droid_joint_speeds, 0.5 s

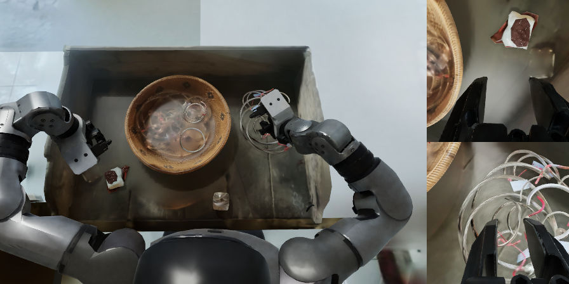R joints -62 -66 45 -10 93 60 -18, 333 -128 84, 52 28 -81, 58 -81 9, 23. L joints -119 89 -128 27 -25 -70 -83, 219 279 128, -12 -8 -99, -56 83 0, 38. Camera 74 -1 665, 32 2 -95, 5 -100 0

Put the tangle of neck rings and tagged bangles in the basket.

[0.15, 0.04, -0.12, 0.01, -0.03, -0.02, -0.15, 0.71, 0.00, 0.00, 0.00, 0.00, 0.00, 0.00, 0.00, 0.52]
